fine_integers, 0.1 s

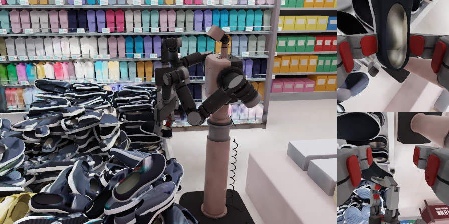R 339 -27 377, -4 26 -97, -100 3 5, 92. L 383 140 292, 1 -47 -88, -71 -62 32, 34. Camera 525 1774 1015, -10 -93 -34, -99 10 0
33907,-2684,37660,-20588,21408,3210,9240,38254,13971,29231,24745,-10360,2670,3361

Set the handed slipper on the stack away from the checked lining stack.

34000,-3058,37557,-20601,21483,3090,9225,37660,12764,29147,24184,-11582,2591,213
